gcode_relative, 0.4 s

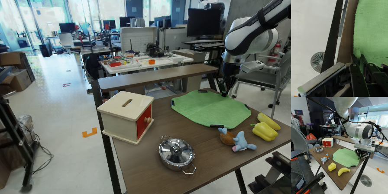R 731 -158 22, -1 0 -100, -22 98 0, 9. Camera 260 455 357, 83 -31 -46, -36 -93 -3

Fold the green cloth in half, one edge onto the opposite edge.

G91 G1 X-13.1 Y30.3 Z71.4 A0.0 B0.0 C0.0 S0.1
